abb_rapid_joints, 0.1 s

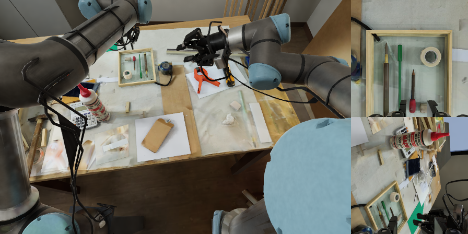R joints 83 -80 112 -135 -31 16, 573 -13 280, 23 84 -50, 13 48 87, 50. L joints 75 -50 64 -105 -90 -25, 762 246 136, 0 0 -100, -18 98 0, 30. Camera 65 -13 766, 46 3 -89, 4 -100 -2
T_ROB_R: MoveAbsJ [82.7,-80.4,112.2,-135.1,-31.0,15.6], vmax, fine, tool0;
T_ROB_R: g_MoveTo 50.0;
T_ROB_L: MoveAbsJ [75.3,-49.6,64.4,-104.7,-90.0,-24.7], vmax, fine, tool0;
T_ROB_L: g_MoveTo 29.6;

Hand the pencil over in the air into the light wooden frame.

Stop;
